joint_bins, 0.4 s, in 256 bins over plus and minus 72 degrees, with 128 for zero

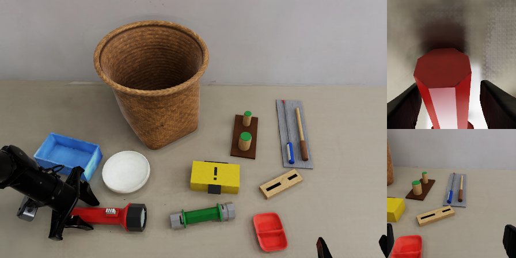R joints 6 1 0 1 21 0, 176 -287 186, 96 6 -27, 5 -100 -2, 100. L joints 4 110 -51 -40 48 -49, 293 216 20, -3 -46 -89, 100 -5 -1, 53. Camera -15 -27 723, 63 1 -78, 2 -100 0

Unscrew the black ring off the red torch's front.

128 128 128 128 128 128 255 128 128 128 128 128 128 0
